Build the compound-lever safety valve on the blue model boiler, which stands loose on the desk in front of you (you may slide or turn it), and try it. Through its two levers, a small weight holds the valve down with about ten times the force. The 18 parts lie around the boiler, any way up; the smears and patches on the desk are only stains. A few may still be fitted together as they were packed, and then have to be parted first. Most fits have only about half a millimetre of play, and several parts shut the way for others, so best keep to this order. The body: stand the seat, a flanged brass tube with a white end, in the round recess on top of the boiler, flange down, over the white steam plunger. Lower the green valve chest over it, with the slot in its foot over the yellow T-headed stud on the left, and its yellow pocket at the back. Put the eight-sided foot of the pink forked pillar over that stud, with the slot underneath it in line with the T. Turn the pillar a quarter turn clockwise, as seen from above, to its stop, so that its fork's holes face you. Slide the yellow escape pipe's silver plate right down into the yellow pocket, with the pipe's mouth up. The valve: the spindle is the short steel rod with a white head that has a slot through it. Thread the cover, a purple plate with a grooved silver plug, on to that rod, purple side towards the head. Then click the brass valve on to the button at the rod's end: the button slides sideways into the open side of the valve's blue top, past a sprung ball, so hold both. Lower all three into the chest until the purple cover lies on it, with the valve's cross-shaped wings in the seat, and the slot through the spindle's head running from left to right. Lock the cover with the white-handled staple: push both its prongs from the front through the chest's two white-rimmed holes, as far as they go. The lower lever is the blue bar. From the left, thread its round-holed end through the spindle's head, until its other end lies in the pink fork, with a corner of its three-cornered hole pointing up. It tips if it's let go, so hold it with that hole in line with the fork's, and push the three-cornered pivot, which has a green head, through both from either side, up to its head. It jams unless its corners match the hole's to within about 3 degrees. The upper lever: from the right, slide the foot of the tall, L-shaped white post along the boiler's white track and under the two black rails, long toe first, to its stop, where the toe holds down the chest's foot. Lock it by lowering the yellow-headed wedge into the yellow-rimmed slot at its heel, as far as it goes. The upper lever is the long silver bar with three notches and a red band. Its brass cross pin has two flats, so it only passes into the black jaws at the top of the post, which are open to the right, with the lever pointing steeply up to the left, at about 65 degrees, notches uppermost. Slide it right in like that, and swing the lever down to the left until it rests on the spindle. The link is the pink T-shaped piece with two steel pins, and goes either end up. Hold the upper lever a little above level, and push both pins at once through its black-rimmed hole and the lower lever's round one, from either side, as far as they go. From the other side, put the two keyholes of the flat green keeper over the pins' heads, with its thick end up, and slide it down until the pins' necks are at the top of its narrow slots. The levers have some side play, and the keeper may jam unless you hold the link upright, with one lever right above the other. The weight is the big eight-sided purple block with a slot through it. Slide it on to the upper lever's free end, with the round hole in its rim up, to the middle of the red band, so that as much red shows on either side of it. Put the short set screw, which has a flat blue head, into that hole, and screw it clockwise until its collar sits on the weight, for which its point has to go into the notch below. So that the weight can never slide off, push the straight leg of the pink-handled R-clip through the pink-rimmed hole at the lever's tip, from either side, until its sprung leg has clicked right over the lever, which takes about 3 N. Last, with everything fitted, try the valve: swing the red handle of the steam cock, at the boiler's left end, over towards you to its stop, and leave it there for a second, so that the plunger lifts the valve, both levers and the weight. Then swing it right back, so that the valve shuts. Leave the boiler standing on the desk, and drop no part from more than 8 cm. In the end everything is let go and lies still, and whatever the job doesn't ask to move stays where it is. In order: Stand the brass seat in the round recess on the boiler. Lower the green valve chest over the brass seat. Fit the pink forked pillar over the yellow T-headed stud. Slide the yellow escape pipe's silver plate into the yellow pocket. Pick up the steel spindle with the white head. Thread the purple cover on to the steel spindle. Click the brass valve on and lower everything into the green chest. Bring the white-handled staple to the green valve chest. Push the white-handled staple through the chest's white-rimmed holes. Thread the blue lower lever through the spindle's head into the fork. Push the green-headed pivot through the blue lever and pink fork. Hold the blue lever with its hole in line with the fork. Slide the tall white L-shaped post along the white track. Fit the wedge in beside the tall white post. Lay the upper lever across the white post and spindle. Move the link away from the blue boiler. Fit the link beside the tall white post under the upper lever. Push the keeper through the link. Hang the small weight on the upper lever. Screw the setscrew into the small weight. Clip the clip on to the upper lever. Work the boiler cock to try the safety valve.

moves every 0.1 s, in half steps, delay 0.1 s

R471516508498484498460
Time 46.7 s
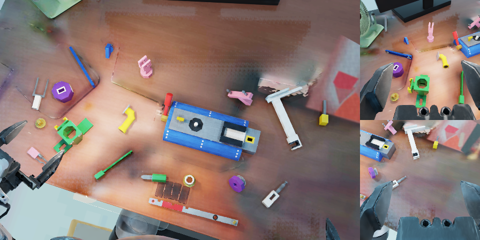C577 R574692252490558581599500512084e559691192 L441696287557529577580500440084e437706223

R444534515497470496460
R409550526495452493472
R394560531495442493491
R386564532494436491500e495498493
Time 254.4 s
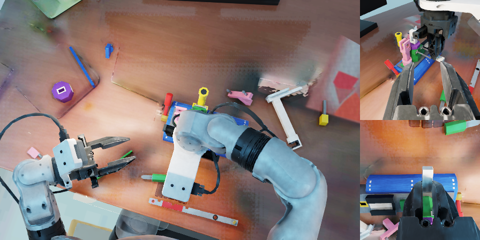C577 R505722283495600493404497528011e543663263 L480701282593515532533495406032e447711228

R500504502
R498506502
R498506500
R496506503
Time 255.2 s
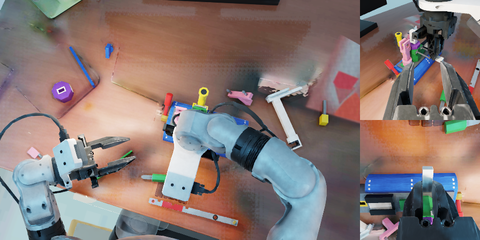C577 R505722283495600493404497528011e543663263 L480701282593515532533495406032e447711228

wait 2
R498500498
R495498497
R497498496
R497498496
hold
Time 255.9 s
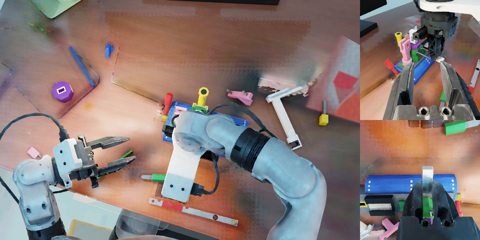C577 R505722283495600493404497528011e543663263 L480701282593515532533495406032e447711228

hold
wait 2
R500498502498500500490
R501498504496500501490
R501496504
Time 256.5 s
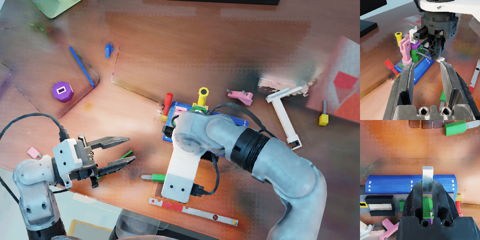C577 R505722283496600493404498528011e543663263 L480701282593515532533495406032e447711228

R498494500
R500494500
R500496500
R502498500
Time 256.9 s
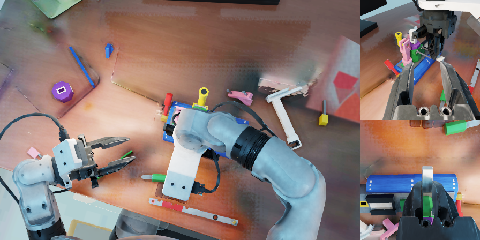C577 R505722283495600492404498528011e543663263 L480701282593515532533495406032e447711228

R502500500
R502502500
R502504502
R502506502
R500508502e494494501
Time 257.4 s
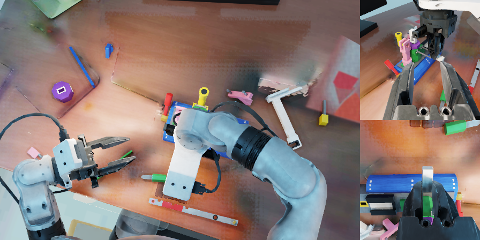C577 R505722283495600492404497528012e543663263 L480701282593515532533495406032e447711228

R498508500e493494503
R498506500
R496506501
R500500500
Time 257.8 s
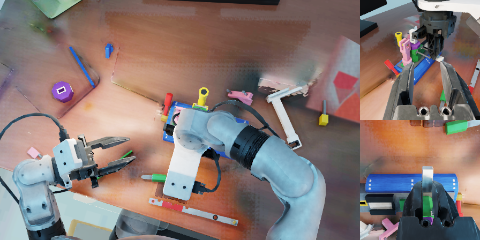C577 R505722283496600492404498527012e542662263 L480701282593515532533495406032e447711228

hold
hold
hold
hold
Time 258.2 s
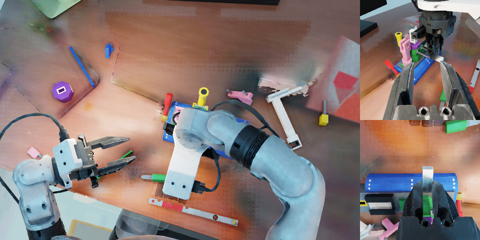C577 R505722284495600492404498528011e542662263 L480701282593515532533495406032e447711228

R498500500
hold
hold
hold
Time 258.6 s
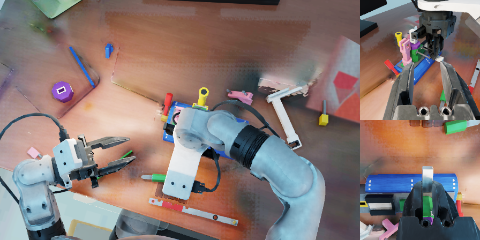C577 R505722284495600491404498528011e542662263 L480701282593515532533495406032e447711228

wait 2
R498498500
R498498500500496500490
R500500500
R503500504504496499490
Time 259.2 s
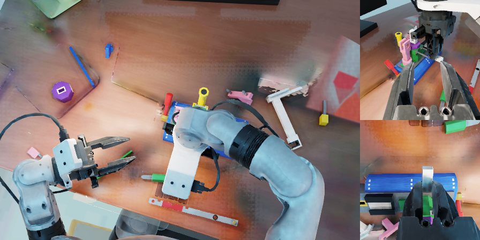C577 R505722284495600491404498528011e542662264 L480701282593515532533495406032e447711228

R503500506504500499490
R502502510504502499490
R502502512502504500490
R500500512498504500490
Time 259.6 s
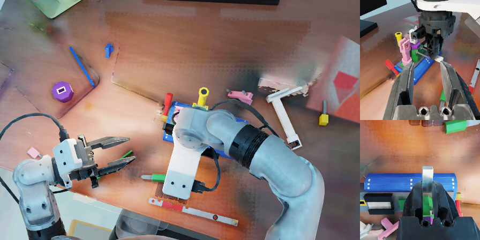C577 R505722284495600492404498527011e542662264 L480701282593515532533495406032e447711228

R500500510
R502498508498502502490
R501498506
R503498504500496500490
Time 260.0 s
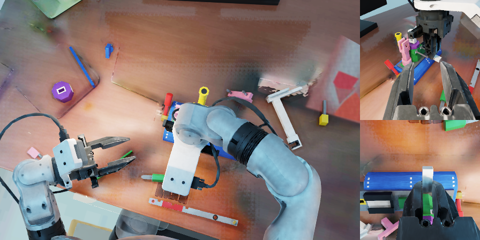C577 R505722285496599490404498528011e540662264 L480701282593515532533495406032e447711228

R503500504504496499490
R505500503506498499490
R503502504506502499490
R502502508504504499490
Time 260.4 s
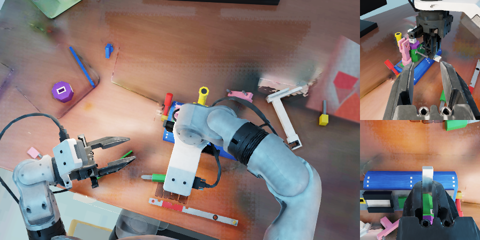C577 R505722285496599491404498527011e541662264 L480701282593515532533495406032e447711228

R502500510502506500490
R502500510500504500490
R502498508498502500490
R501498506498500502490
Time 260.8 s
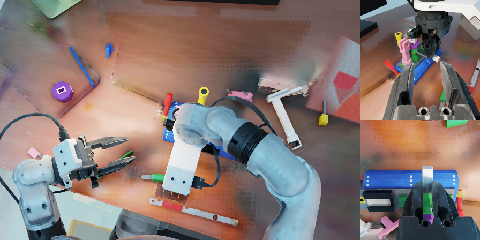C577 R505722286496600492404499528011e540662264 L480701282593515532533495406032e447711228

R501498504
R500498502502498502490
hold
R501500504
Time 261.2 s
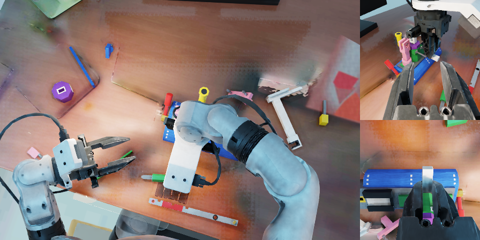C577 R505722286496599491404498528011e540662264 L480701282593515532533495406032e447711228

R502498508
R504498509
R500500500500500500490
R500500500
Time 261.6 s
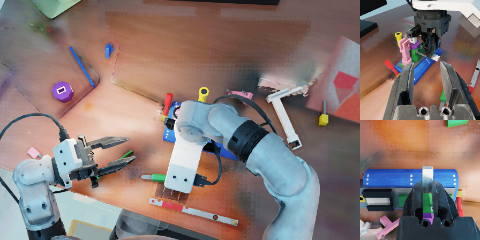C577 R506722286496599491404498526011e540662264 L480701282593515532533495406032e447711228

hold
hold
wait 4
R501500504500500500505
R502500508
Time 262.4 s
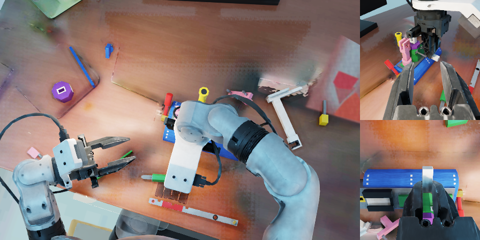C577 R505722286496599491404498527012e540662264 L480701282593515532533495406032e447711228

R504500509
R502500510
R502500510
R500500500500500500500
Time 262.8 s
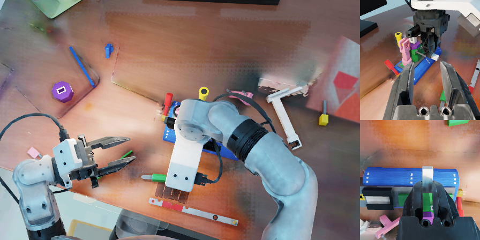C577 R506722287496599490403499525012e539663264 L480701282593515532533495406032e447711228

R500500500
hold
hold
hold
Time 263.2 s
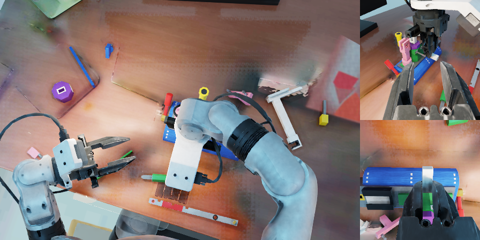C577 R506722287496599490403499526012e539663264 L480701282593515532533495406032e447711228

R500498502498502500508
R498498502496504503500
hold
hold
hold
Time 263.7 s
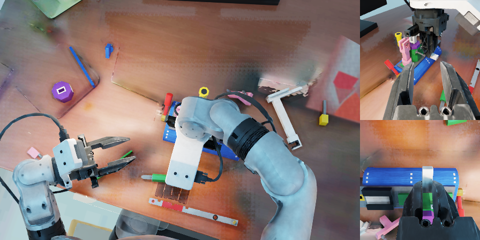C577 R506722287495599489404498526012e539663264 L480701282593515532533495406032e447711228

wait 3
R500500500500498500500
R502500500502498500500
R500500500
R500502500504502499500
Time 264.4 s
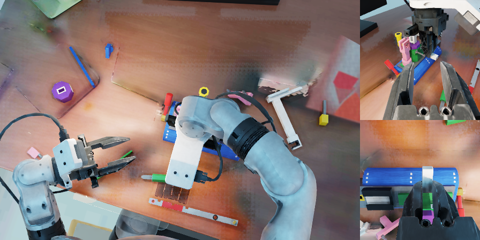C577 R506722287495599489404498527012e539663264 L480701282593515532533495406032e447711228

R501502504502502500500
R501500504498502500500
R501500506
R500498502496498501500
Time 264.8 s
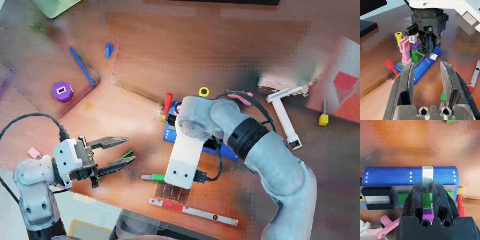C577 R506722288495599490404498529012e539663264 L480701282593515532533495406032e447711228

R500500498496494501500
R502500498498494500500
R502500500502496500500
R500502500
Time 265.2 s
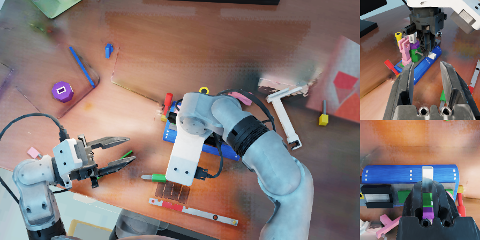C577 R506722289495599488404498528012e538663264 L480701282593515532533495406032e447711228

R503502504504498497500
R503502506504500497500
R501502504502502500500
R501502504498502500500
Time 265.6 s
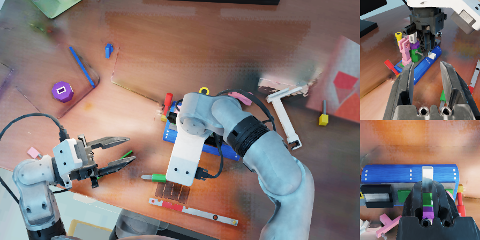C577 R506722289494599489404498528012e538663264 L480701282593515532533495406032e447711228

R500500502
R500500502496498501500e488494502
R500500498498494500500e490492502
R502500498498492500500
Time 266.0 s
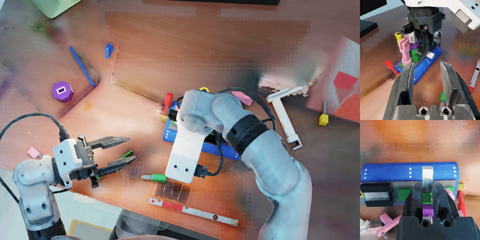C577 R506722290494599489404498529012e537663264 L480701282593515532533495406032e447711228

R502502498502496500500
R502500502
R503502504504500497500
R503502507
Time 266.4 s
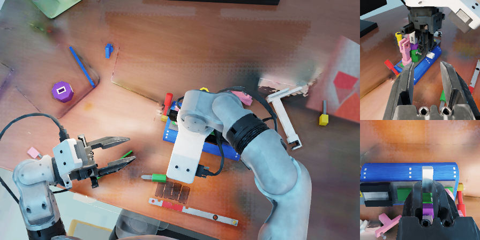C577 R506722290494599489404497528012e537662265 L480701282593515532533495406032e447711228

R503502507502502498500
R502502508
R501500506498500500500
hold
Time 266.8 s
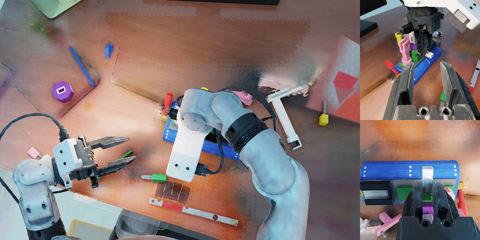C577 R506722291495599489404498528012e536663265 L480701282593515532533495406032e447711228

R502498500498496500500
hold
R502500500
R502502500502498500500
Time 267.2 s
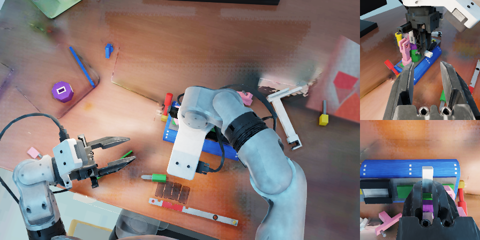C577 R507722291494599489404498528012e535663265 L480701282593515532533495406032e447711228

R500502500
R502502500
hold
R502500502
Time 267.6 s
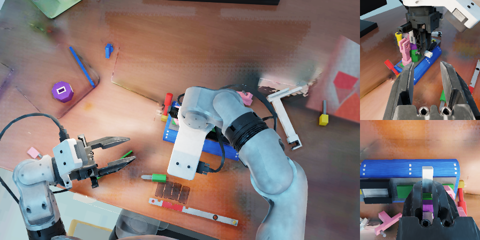C577 R507722291494599489404497528012e536663265 L480701282593515532533495406032e447711228

hold
hold
R500500500
R500500500500500500500
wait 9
R502500502502498500500
hold
R500500502502500500500
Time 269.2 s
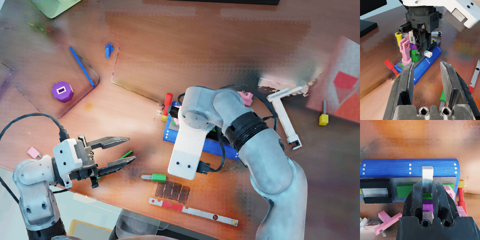C577 R507722291494599489404497528012e535663265 L480701282593515532533495406032e447711228

R501500504500502498500
R501500504
R501500504
R500500500496500503500
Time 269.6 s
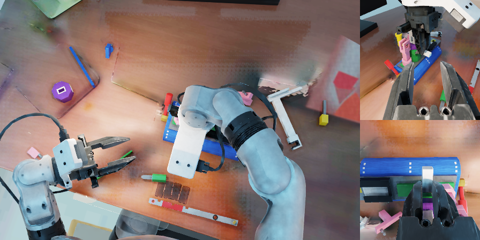C577 R507722292495599489404498528012e535663265 L480701282593515532533495406032e447711228

R500500502498498502500
R500498502
R500500498500496500500
R500500498502498500500
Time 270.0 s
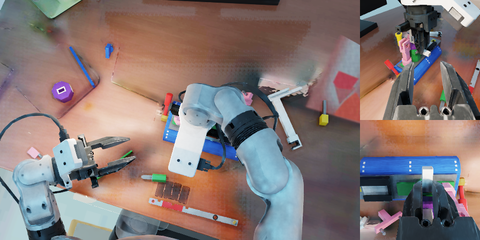C577 R507722292494599489404497528012e534663265 L480701282593515532533495406032e447711228

R500502500
R503502504
R503500507
R503500507
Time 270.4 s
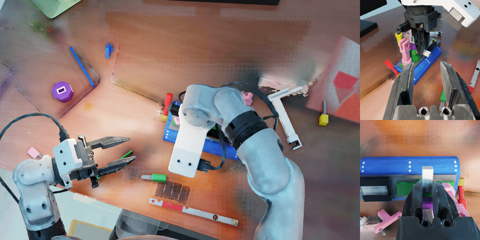C577 R507722292494599489404497528012e535663265 L480701282593515532533495406032e447711228

R503500506
hold
hold
hold
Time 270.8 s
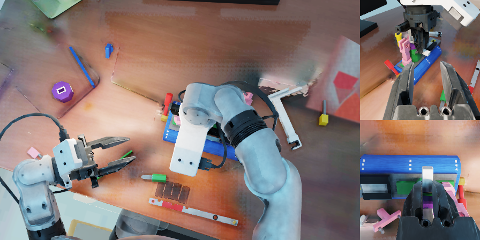C577 R507722293494599489403497526012e534664265 L480701282593515532533495406032e447711228

R500500500500500500500
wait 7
R500500500500500500521
R500500500500500500521
R502500500500500498512
hold
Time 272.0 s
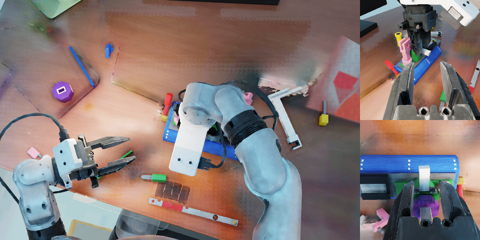C577 R507722293494599489404497527031e534664265 L480701282593515532533495406032e447711228

hold
hold
hold
hold
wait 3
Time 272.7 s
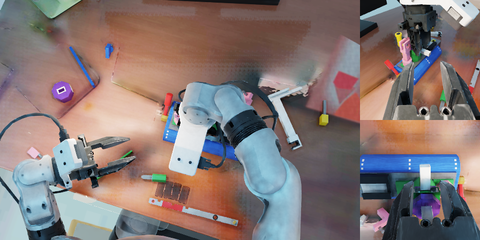C577 R507722293494599489404497527032e534664265 L480701282593515532533495406032e447711228

hold
R500478500 L486482501493482503500
R500456502 L474466501485464505500
R507440497498512513500 L460450502477446509500
R514438489494528524500 L452448505471436510500e385422451
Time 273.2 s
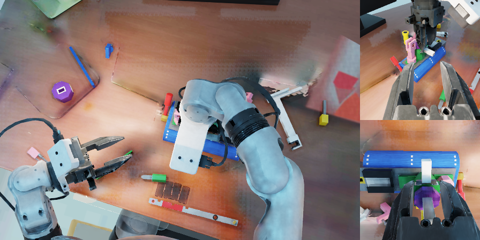C577 R508717294495599490404498527032e536661264 L477697283588519544546491412032e444709226

R524444479492544532500 L452470515468434512500
R512450469490550541500 L465480519468434504500
R514458467490554545500 L468494533472432503500e444442507
R512464467489554547500 L463512540473432507500
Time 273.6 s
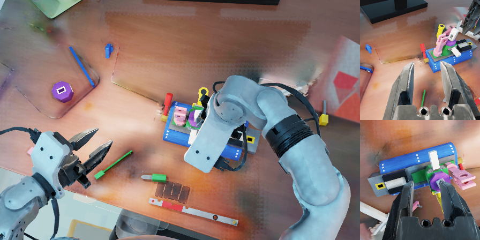C577 R515708291475596491417483553032e551655259 L467693288561536571579484441032e428698223

R517466470491556547500 L463528552471430506500
R515466471491556547500 L459540561468428504500
R515466471491556547500 L458560567468426504500e477468582
R515468473491554547500 L455572574469424506500
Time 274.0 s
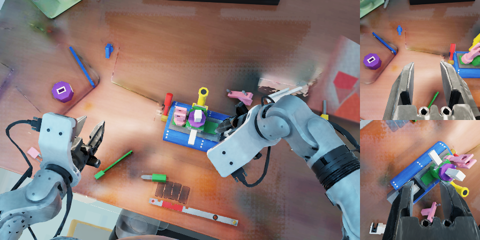C577 R520703287452588499444471577032e564654249 L462697295531549581595484474032e421690228

R517470474492554544500 L457588582469424508500
R520472476492556544500 L455606582465426511500
R520474476492556544500 L459624581466434515500
R522474477493556546500 L463624581472440516500
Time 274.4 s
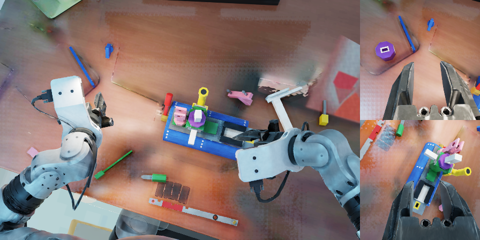C577 R526699282433572518489466593032e573653233 L457712312493566575596485522032e426693249

R524476479492556544500e513500420 L466606574479450516500
R526480477492556544500 L466588568483456516500
R524478479494556544500 L470548543492472512500
R525474483498556543500 L478518521499484506500
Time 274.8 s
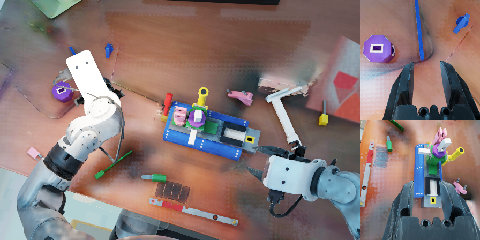C577 R532697277427558537526474593032e575652220 L455729322471574560588496547032e438699259

R527486481495556546500 L486494511503494504500
R528494478493558546500 L494488511
R527498481494552540500 L496488511
R525498483494546534500 L498486511
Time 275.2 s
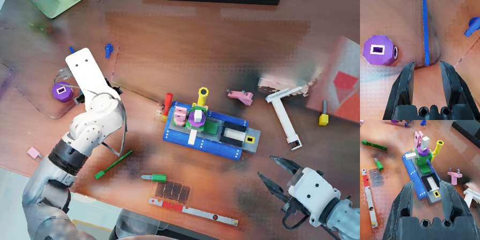C577 R538695274432542561562488578032e574649211 L452733324465575556585500553032e441700260

R514498489498526521500 L498486511
R507500493498512511500 L500486510506500501500
R501500496 L500486510506500501500
R499502496 L498486511506500501500
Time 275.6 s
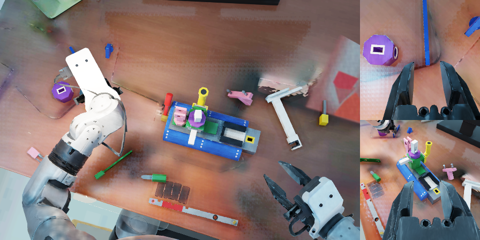C577 R541694272440534572576499564032e573648208 L452733324465575556585500552032e441700260

R499502496 L498486511
R499504496 L498486511
R499504496 L498486511
R499504494 L498486511
R499504494 L498486509
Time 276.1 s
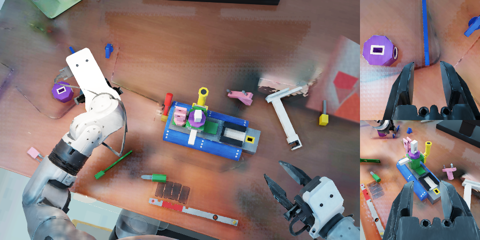C577 R541694272440534572577499564032e573648208 L452733324465575556585500552032e441700260

R499504494 L498486509
R499504496 L498488509
R499504494 L498488509
L498488509
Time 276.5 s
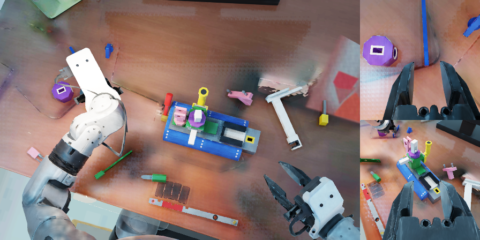C577 R541695272440534572577499564032e573648208 L452733324465575557585500552032e441700260

L496488509
L498488509
L498488509
L496488509
L498488509
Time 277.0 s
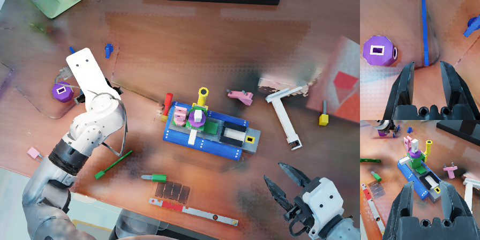C577 R541695272440534572577500564032e573648208 L452733324465575557585500552032e441700260

L498488509
L496488509
L498488509
L498488509
L498488509
L498488509
L498488509
L497490507
L497494505
L498496502
